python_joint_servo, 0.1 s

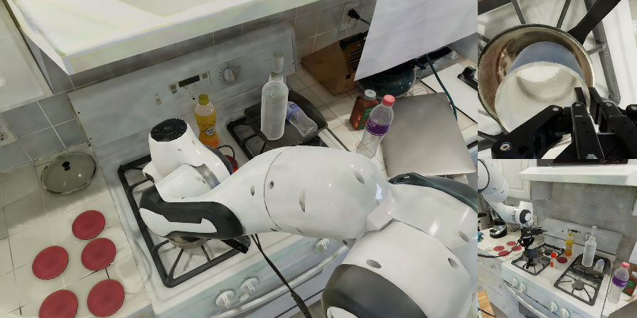R joints 18 7 16 -125 -2 130 -52, 444 303 129, -4 -1 -100, -100 3 4, 7. Camera -4 260 959, 60 -11 -79, -18 -98 0
arm.servo_j([0.313, 0.121, 0.282, -2.187, -0.027, 2.273, -0.914])
arm.gripper.move(0.007)

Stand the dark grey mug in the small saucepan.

arm.servo_j([0.314, 0.106, 0.282, -2.202, -0.044, 2.312, -0.926])
arm.gripper.move(0.000)
